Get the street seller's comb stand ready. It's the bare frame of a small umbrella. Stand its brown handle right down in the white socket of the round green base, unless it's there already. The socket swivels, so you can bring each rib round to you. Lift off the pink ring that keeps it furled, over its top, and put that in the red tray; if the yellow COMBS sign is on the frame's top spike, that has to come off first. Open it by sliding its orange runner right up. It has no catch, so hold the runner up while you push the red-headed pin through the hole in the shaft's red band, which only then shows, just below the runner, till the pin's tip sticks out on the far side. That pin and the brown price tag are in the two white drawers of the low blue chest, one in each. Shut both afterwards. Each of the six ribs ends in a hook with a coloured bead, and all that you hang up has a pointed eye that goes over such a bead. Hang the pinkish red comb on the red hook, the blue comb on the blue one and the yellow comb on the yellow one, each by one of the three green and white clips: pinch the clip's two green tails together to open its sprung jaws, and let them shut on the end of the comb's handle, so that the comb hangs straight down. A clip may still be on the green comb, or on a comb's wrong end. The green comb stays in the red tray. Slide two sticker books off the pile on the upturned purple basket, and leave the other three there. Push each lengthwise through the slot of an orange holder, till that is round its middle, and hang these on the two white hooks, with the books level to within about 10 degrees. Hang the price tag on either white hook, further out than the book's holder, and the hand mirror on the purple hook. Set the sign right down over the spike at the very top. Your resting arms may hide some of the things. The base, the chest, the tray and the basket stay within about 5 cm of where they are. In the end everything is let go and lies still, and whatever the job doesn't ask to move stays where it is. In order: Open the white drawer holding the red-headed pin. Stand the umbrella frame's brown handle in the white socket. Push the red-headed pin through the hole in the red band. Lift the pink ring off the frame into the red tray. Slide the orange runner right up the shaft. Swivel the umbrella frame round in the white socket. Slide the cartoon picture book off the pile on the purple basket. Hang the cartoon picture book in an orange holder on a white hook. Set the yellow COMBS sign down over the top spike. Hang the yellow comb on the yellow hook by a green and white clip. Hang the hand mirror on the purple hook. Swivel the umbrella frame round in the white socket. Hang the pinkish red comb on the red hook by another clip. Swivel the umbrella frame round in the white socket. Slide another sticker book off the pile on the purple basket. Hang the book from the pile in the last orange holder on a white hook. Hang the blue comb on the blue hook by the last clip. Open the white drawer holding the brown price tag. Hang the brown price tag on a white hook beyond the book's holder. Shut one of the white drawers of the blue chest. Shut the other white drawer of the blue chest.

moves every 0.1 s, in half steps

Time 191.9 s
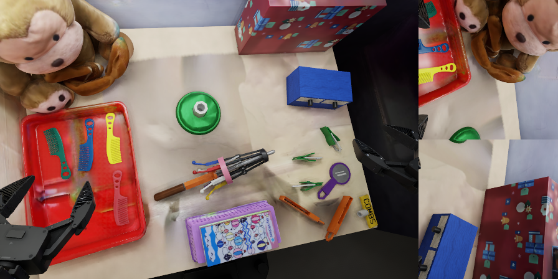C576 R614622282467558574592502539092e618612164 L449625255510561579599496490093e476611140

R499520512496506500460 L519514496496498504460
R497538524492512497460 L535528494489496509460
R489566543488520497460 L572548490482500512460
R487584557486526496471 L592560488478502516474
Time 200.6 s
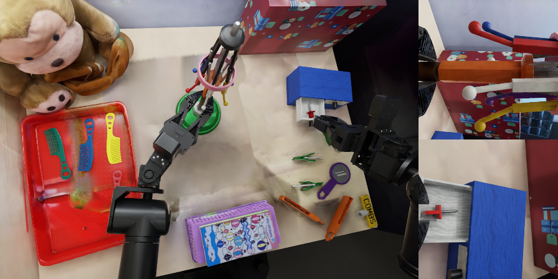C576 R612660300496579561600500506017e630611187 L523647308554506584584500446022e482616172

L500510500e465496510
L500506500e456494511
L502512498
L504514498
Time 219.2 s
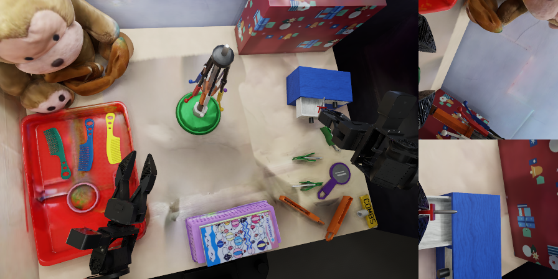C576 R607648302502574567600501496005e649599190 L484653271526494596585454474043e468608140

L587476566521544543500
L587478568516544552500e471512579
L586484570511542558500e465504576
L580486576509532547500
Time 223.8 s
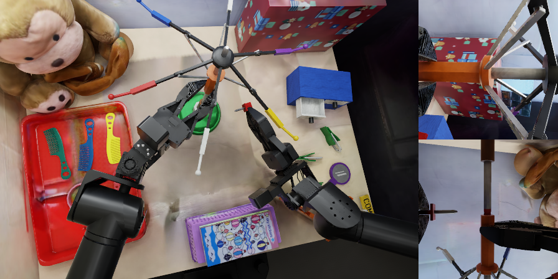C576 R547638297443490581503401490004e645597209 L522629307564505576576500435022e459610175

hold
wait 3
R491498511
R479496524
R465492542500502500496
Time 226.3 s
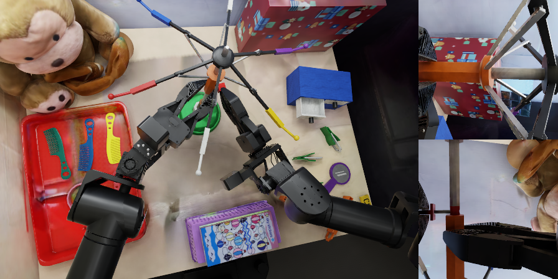C576 R529635308445490583503401490004e630602217 L522629307564505576576500436022e459610175

R489502495
R487502492
R489502493
R489502495
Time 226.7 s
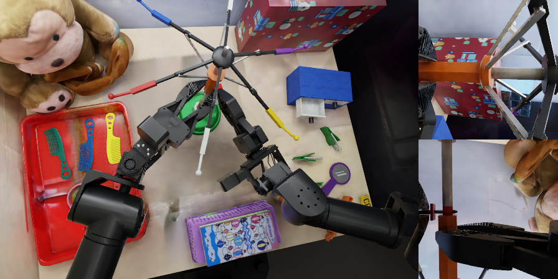C576 R527635307445490583503401490004e629603217 L522629307564505576576500435022e459610175

R489502495
R493502495
R496502498
R498502498
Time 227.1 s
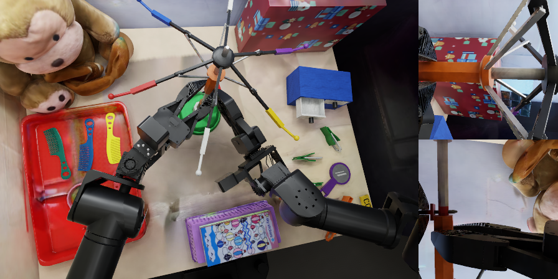C576 R526635307445490583503401490004e628603217 L522629307564505576576500435022e459610175

R498502498
R498502498
R498502496
R498502498
R498500498
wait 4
L500502500
L500504500
L500506500
L500508500
R498500498500500500514 L500506500500500500514
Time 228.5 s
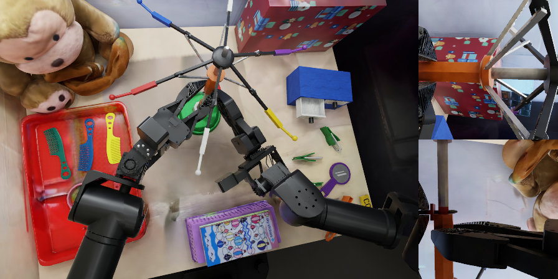C576 R526636307445490583503401490005e628603217 L522629307565505576576500435023e459610175

R498500498502500500507 L500504500498500500512
R500500500502500500505 L498504500498500502509
R504502502 L496506502
R502500502 L494506501
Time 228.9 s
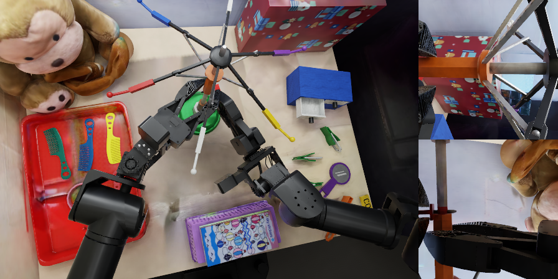C576 R525636306444490582503401490011e628603216 L523629307565505576576500435032e459610175

R504500504 L496506502
R504500502 L496504500
R523502491 L480502480500496500500
R541504477 L466500460
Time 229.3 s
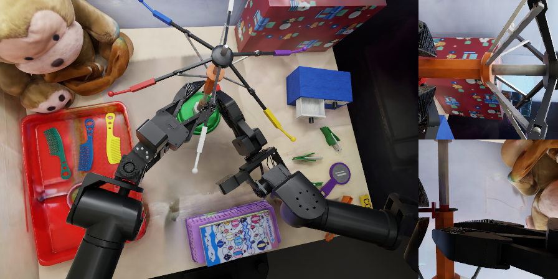C576 R528635305444489582503401489011e630603215 L521630305564505577577500436032e459610171

R566510465498500500500 L457506433500472500500
R577508459496500502500 L457508419500450500500
R581496481479492510513 L492530394498436498500
R574482503461484520513 L504542394498424498500e621512363
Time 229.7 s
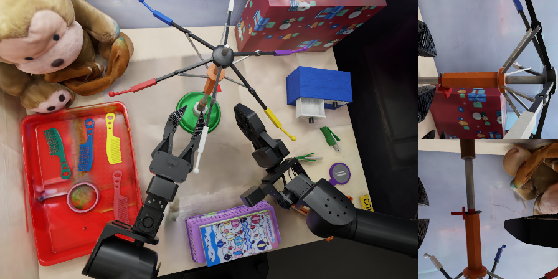C576 R542637299441496580509400502017e644596211 L512633290529505596596503471032e463610150

R576452537453482527510 L525542406497438494500e620508403
R568442552444476532500 L522536430497454492500
R573432563442476534500 L510518469498476496500
R586436570444478532500e539434513 L512512487498494498500
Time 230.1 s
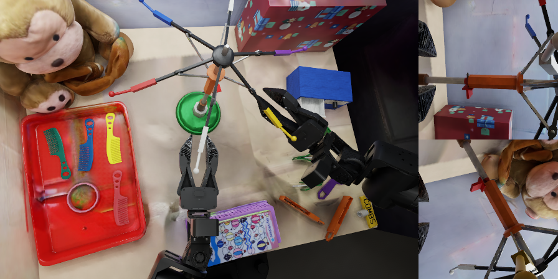C576 R554628306425513565526416547023e659579214 L516639278502506600600500498032e479611139

R588442571444476532500e514462516 Le470500515
R592446573442478532500 Le464500518
R586446572442480532500
R569444564442478532500
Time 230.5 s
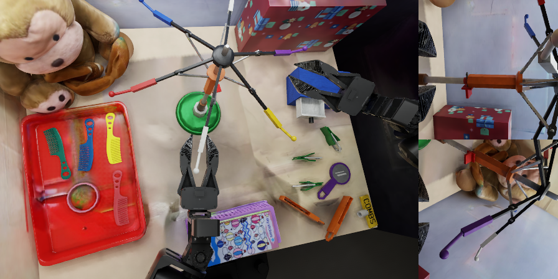C576 R570618317411518542530453583023e658575220 L516638278502505600600500498032e476611141

R546444556440476533500 L496502500
R534440554440476535500 L496502500e477500511
R519448544454480529500 Le472500513
R512458536467486520500
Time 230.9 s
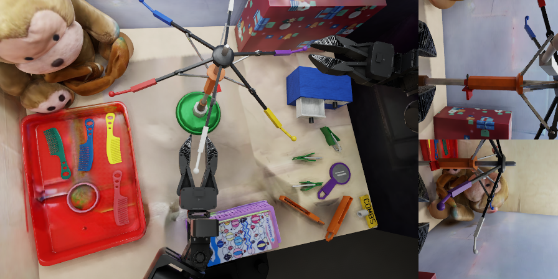C576 R576609324403510520520495598023e648577231 L516639278502505600600500498032e474611142

R506476521483494510500
R505486513
R504496504
R502496502
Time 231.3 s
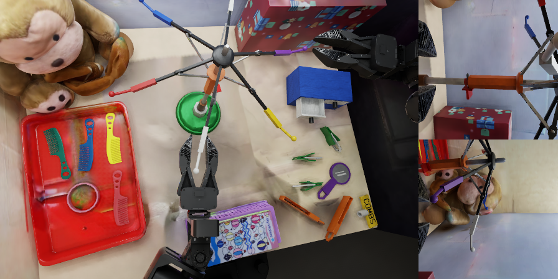C576 R576607326402509518518500598023e645576234 L516639278502505600600500498032e473611142

R500496502
R500496502
hold
hold
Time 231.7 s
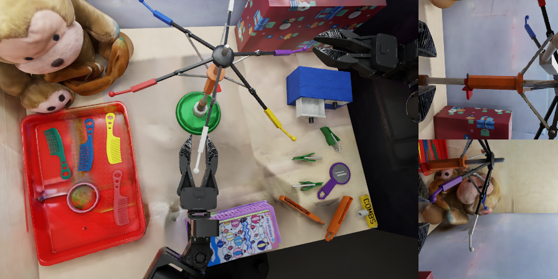C576 R576607326402509518518500598023e646576234 L516639278502505600600500498032e473611142

hold
hold
R491498489 L505498478505508494481
R482496478 L507494455510516487481
R463502476 L512502415514526480486
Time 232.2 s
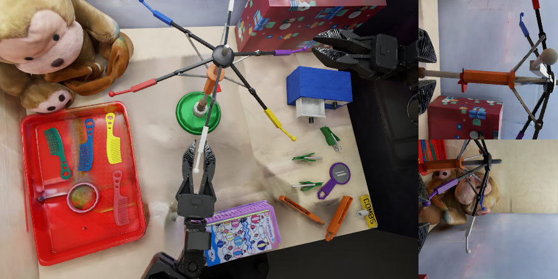C576 R574606325402508519519500598023e648576232 L517636272510498599599493490017e470609140

R446508480 L519502389519534476495
R464508460498494500500 L518510379520536480500
R491508441498492500500 L516508383522534482500
R513508425 L510510396523528495500e505500494
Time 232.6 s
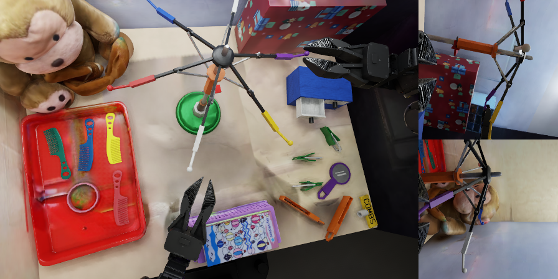C576 R569606317402508517517500599023e653575227 L520634249532478592592483464014e464606136

R510506413 L509510408527524507500e516506502
R503508404498508500500 L499510425532516522500
R493510401498518500500e568464413 L491512437534510534500
R482512391496520500500e562456417 L482512450537502545500
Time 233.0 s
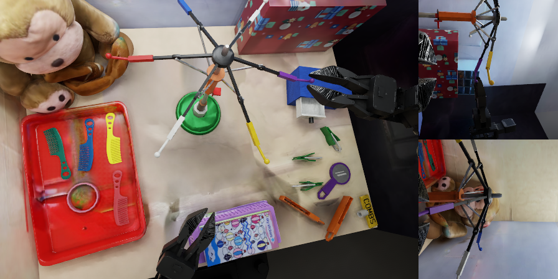C576 R569606301404508527527500596023e665568214 L523635232550464579586510451014e469608137

R476510393498520500500 L475514459540496551500
R468508398498522500500 L465516470543490559500
R461510399496522500500 L458518477545484566500
R451508402496520500500 L454522477546482570500
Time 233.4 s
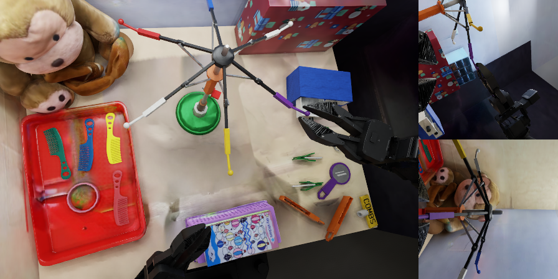C576 R563606283410508544544499590023e672560204 L521637225561464570576552461014e476609136

R446506407496522500500 L462524461553486581500
R445504421496520502500 L468540450554490591500e469454424
R446504431496516502500 L469554440555492601500e452436408
R452502448498514502500 L485566424547500600500e457428404
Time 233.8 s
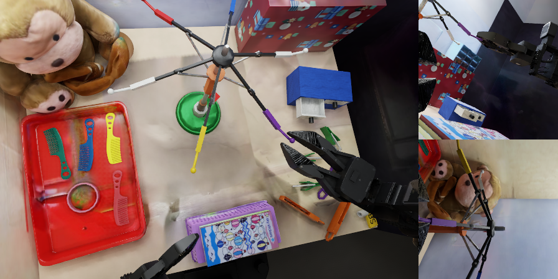C576 R553607270418509557557499582023e673560201 L515647217573482566535593487014e473603126

R455500453498512502500 L511570423527506580500
R473502471498506502500 L521566440510504553500
R488500484 L513548457508500539500
L508524479504500521500e499478478
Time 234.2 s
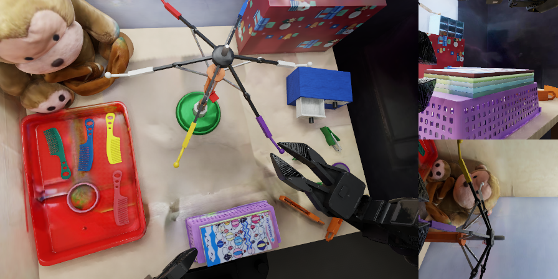C576 R549607266421509560560500580023e672563201 L518659207577504564497600497014e473594115

L505506491e491488491
hold
hold
hold
R516502482
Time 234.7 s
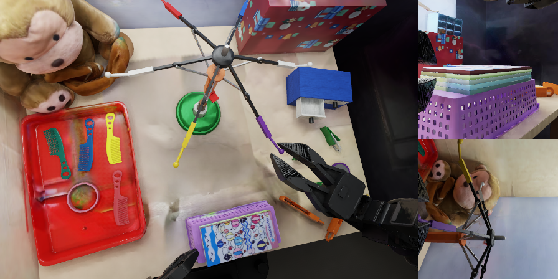C576 R549606265420508560560500580023e672562200 L518660207577505563496600497014e472593114

R532502467500496500500
R549522445495492491476
R558538432492488485476
R551560423487484476484
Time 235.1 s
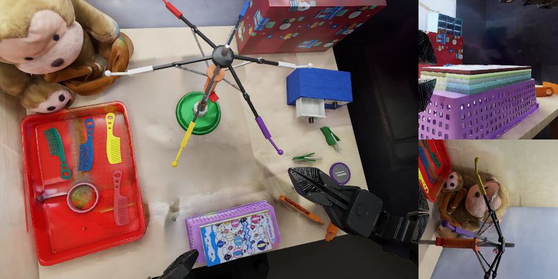C576 R559611254417516554555499584000e675551199 L518660206577505563496600497014e472593114

R541576422485482470500
R537576424486480468500
R537576424486480468500
R537576424486482468500
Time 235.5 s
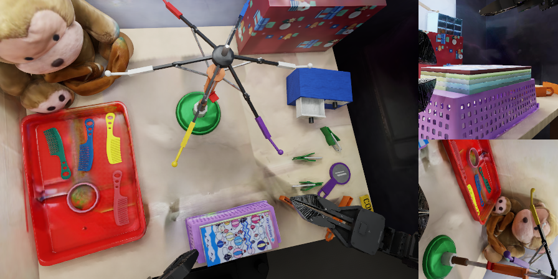C576 R567627239417540540542497591000e676540198 L518660206577505563496600497014e472593114

R535574424484482468500
R533574423484480468500
R533572425486480468500
R525576438489484475500
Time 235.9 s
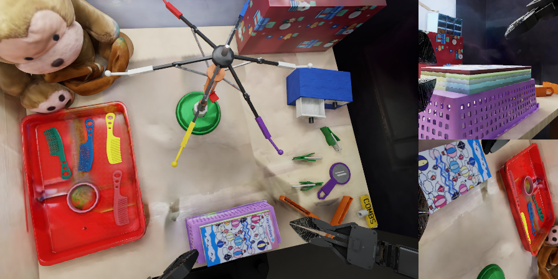C576 R574643223425562523529499596000e676537198 L518660206577505563496600497014e472593114

R516580449490486481500
R503572472495494489500
R495558493
R494532499
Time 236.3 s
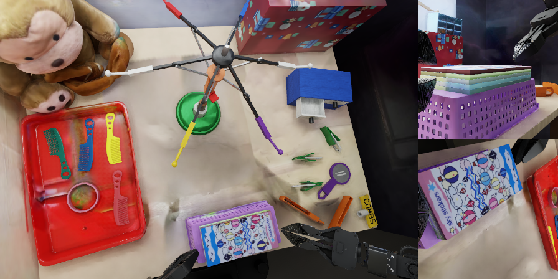C576 R574656218428567518525500597000e676546198 L518660206577505563496600497014e472593114

R500512500
hold
hold
R498510500 L507500505504498496500
R494518501500498500500 L515500512509498491500
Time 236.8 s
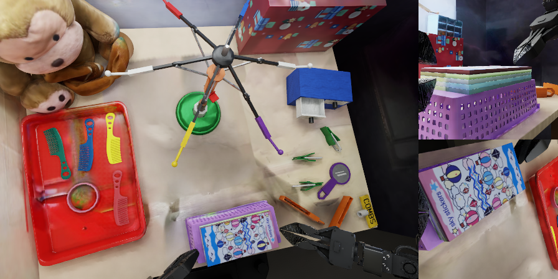C576 R574658218428567518525501597000e676548197 L519660207577503564498600499014e472593114

R482514498 L515500510505498493500
R474504497 L505502507
R466494498 Le483498504
R464494498 Le479496504
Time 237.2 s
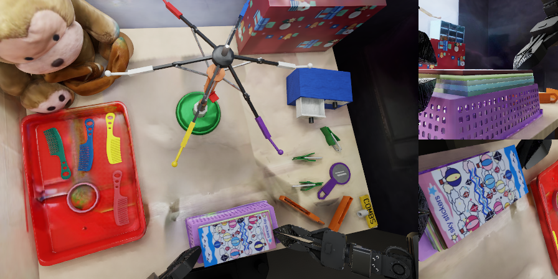C576 R570660217428568517524501597000e675553197 L520660208576500565500600500014e472595115

R464496498 L502502496
R464494496 L504500496
R470492495 L509500495498502498487
R477492491 L515498494498504496487
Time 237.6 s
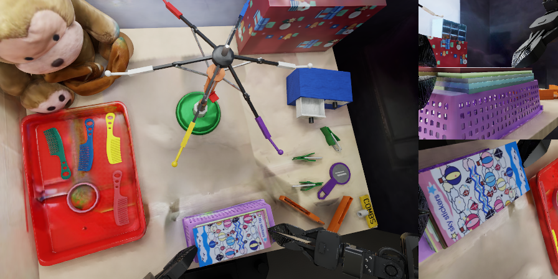C576 R566660218429568519525499597000e675555197 L517660209576501565498600501007e470594115

R481492490 L517496494498504496492
R485494490 L521496492498504496500
R487494490 L521498492
R487494490 L521498492
R499480488498498504528 L521476492
R514468485498498504528 L521454494
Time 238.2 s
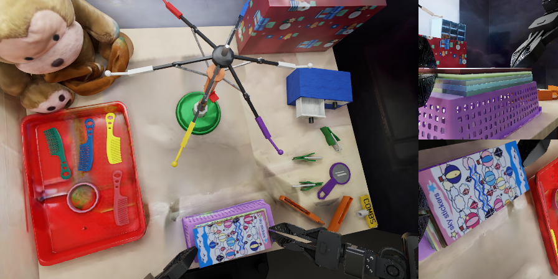C576 R568659218430568519524499597010e675554197 L518658208576502564498600499005e470592114

R545480491496506500524 L495424493500486496496
R564494499494514497510 L464408498502468498496e516420429
R596524509493518489500 L450430494500462500496e520418434
R601534514495518487500 L455454493498466500496
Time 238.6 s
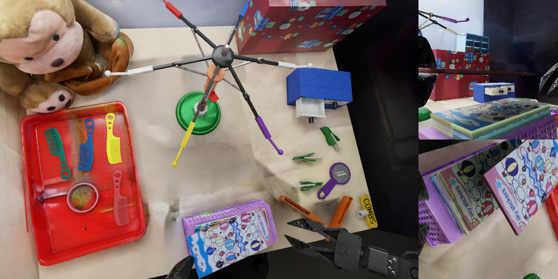C576 R581659219433571523533501594027e676544197 L513644207563500578499600500005e473581103

R603536516495518487500 L474478497498478500496
R601536516495518487500 L490492499500492500496e487480492
R603536516495520487500 L494498503e468490502
R601534516495520487500
